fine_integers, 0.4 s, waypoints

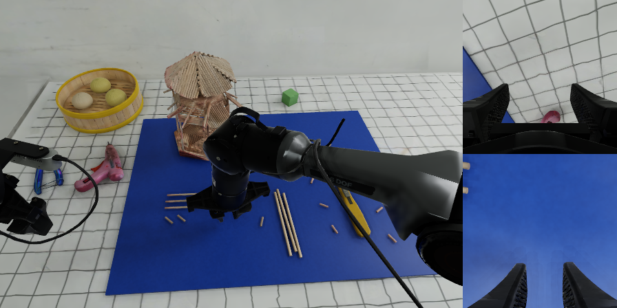R 308 61 45, 9 5 -99, 22 -98 -3, 22. L 269 396 107, 11 -5 -99, 31 95 -2, 70. Camera 27 60 535, 66 -2 -75, -3 -100 0
30826,6119,4483,-30788,-3412,-1521,2168,26869,39647,10671,4797,29894,-560,6961

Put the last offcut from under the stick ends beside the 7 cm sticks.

30549,-890,4198,-30520,4039,100,2220,26853,39646,10660,4808,29899,-533,6964
